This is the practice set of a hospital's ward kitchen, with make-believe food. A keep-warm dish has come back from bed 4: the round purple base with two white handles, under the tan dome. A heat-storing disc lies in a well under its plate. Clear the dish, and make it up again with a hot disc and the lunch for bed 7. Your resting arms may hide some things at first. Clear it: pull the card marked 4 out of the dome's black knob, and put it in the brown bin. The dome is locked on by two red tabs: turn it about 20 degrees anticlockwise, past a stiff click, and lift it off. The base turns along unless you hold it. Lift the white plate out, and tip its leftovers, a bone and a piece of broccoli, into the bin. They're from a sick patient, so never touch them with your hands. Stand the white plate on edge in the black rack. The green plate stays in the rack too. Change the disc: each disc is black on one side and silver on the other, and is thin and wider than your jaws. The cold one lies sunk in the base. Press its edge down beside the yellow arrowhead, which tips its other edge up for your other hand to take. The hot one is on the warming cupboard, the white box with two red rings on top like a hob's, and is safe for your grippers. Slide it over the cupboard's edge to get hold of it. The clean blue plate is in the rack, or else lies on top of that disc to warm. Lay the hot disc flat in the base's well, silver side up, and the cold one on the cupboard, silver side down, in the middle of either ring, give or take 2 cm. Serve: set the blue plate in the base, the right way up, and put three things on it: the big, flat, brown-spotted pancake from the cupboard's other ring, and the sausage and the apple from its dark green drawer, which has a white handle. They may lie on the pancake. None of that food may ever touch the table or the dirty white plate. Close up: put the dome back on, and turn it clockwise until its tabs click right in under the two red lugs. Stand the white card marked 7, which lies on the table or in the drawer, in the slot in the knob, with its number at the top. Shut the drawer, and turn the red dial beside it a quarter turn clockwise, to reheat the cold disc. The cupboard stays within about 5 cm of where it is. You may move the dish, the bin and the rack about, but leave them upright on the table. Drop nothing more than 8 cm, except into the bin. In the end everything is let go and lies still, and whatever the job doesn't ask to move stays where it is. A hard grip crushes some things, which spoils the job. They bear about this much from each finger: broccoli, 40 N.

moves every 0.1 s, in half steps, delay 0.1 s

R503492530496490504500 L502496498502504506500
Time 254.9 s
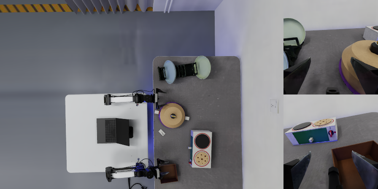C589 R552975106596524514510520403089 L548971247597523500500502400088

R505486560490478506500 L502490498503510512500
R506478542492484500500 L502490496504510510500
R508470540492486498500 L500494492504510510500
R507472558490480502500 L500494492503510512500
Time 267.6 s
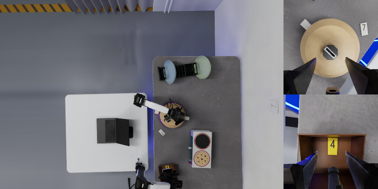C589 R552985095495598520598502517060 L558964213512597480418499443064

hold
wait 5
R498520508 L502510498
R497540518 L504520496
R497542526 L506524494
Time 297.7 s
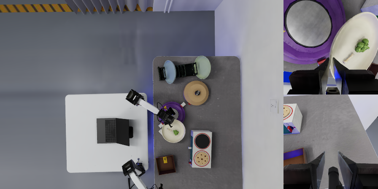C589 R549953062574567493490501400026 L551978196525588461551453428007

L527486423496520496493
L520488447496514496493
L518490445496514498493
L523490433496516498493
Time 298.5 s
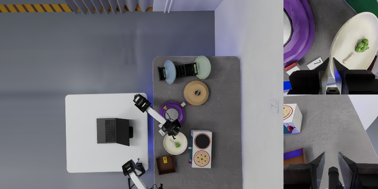C589 R549953062574567493490501400026 L558976175519588456537453420007

L523492421496520500493
L512492446496516500493
L512494448498516500493
L519492437498516500493
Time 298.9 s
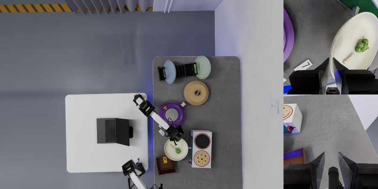C589 R549953062574567493490501400026 L562975163514588454529452417007

L521494421496520498493
L510496448496516500493
L512494448498516500493
L519492437498518500493
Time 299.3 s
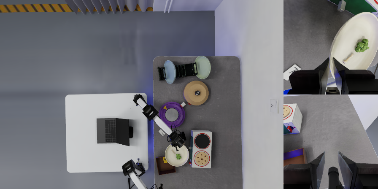C589 R549953062574567493490501400026 L565974152511587453522452415007

L519492423498522500493
L508498450498516502493
L508494452500516496493
L517486439505518488493
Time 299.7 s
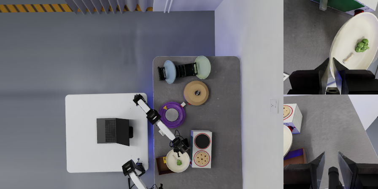C589 R549953062574567493490501400026 L569973141507587452513451414007

L510492454502514490493
L499500486509508482493
L502494500511502468493
L512482499512500456493
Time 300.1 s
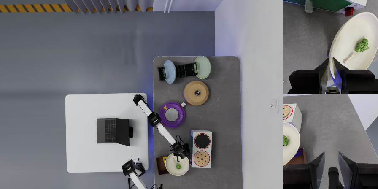C589 R549953062574567493490501400026 L570973135512589456503456410007

L509472488508502454493
L511474488508504456493
L512474491510506456493
L511468486510510456493
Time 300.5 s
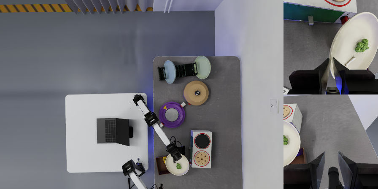C589 R549953062574567493490501400026 L570969135537586464488466407007

L509464482510512456493
L509462482510514458493
L509462482512514458493
L507462482510514458493
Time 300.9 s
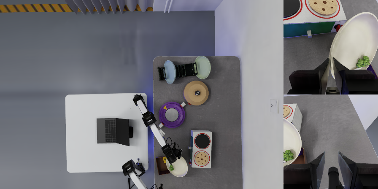C589 R549953062574567493490501400026 L569964133554578467472479406007

L501464482510514456493
L495464482508514456493
L491462480508514456493
L489460479506514456493
